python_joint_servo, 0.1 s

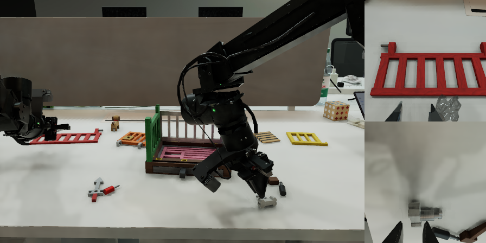R joints 41 118 89 -76 17 -62, 276 -128 37, -2 -38 -93, 96 25 -13, 21. L joints 9 117 65 24 5 3, 548 381 47, 86 6 -50, 6 -100 -1, 25. Camera -228 17 343, 95 0 -32, 0 -100 0
right.servo_j([0.723, 2.057, 1.550, -1.321, 0.296, -1.086])
right.gripper.move(0.021)
left.servo_j([0.164, 2.048, 1.132, 0.420, 0.082, 0.058])
left.gripper.move(0.025)

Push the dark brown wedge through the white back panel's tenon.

right.servo_j([0.684, 1.953, 1.543, -1.328, 0.261, -0.956])
left.gripper.move(0.026)
